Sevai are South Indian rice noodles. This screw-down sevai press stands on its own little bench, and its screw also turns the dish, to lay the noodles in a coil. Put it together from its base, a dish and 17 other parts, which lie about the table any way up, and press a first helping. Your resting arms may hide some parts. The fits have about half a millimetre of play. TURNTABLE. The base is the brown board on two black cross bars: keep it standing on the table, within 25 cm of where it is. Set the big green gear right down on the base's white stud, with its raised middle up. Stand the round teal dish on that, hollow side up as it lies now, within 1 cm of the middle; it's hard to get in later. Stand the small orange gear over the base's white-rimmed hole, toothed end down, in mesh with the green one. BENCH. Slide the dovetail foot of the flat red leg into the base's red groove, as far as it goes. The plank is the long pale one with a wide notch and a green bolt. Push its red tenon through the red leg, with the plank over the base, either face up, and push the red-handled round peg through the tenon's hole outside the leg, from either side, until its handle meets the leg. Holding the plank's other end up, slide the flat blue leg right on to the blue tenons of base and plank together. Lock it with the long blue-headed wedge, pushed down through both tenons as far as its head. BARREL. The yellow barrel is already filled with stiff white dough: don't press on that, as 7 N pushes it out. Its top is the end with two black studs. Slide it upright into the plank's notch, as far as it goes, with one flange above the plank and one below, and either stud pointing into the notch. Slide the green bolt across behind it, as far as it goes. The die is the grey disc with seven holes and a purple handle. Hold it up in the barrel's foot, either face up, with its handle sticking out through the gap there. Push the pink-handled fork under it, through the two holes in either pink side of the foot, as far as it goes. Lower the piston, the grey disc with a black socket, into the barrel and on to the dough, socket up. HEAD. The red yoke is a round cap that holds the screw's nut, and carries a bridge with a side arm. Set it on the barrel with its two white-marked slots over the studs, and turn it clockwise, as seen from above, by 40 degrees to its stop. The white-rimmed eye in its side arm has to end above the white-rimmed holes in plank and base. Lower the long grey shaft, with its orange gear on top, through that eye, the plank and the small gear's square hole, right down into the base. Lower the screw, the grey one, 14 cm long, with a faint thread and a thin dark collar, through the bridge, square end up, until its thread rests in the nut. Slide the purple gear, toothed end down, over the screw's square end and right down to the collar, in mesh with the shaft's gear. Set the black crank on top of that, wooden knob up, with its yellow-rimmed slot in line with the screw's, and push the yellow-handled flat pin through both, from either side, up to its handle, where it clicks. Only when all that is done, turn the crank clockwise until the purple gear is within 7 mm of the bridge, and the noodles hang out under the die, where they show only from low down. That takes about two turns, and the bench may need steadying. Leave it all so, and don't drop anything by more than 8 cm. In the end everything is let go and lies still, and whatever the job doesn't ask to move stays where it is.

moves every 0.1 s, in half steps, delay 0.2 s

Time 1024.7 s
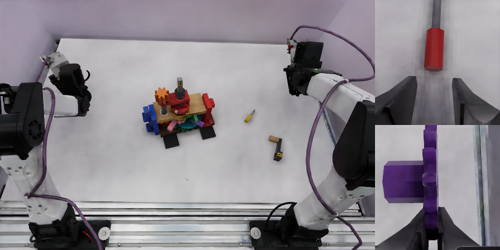C563 R606651369544567560587452491007 L390668380435534568573500569030

R405450480529492552494
R402452477528490555494
R402448477526490555494
R401448473522488556494
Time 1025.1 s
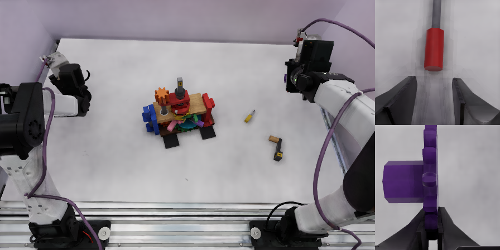C563 R595641367528564572596474485007 L390668380435534568573500569030

R401448473520488557494
R400450469516486558494
R399454467514484558494
R399454465510482559494
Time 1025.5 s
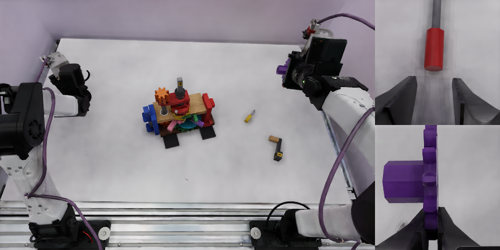C563 R583630365511557581599501486007 L390668380435534568573500569030

R399454465509480560494
R399452465507480560494
R396452464507478560494
R396452462504476559494
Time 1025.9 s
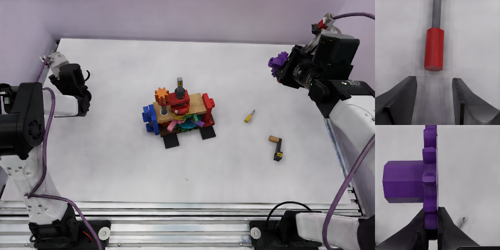C563 R572621362493550586596527492007 L390668380435534568573500569030

R396452462502474559494
R397448466502472559494
R399444467502472557494
R397442468504470557494
